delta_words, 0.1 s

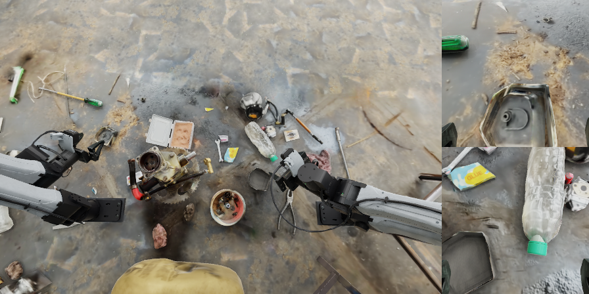R 227 710 102, -44 75 49, 73 -2 68, 98. L -523 764 216, 30 52 80, 95 -5 -32, 97. Camera 850, 1 97 24, 100 -1 0

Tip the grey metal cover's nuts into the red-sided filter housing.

R right 0 close 1 L right 1 up 12 away 5 tipaway 4 cw 2 tipleft 1 open 1
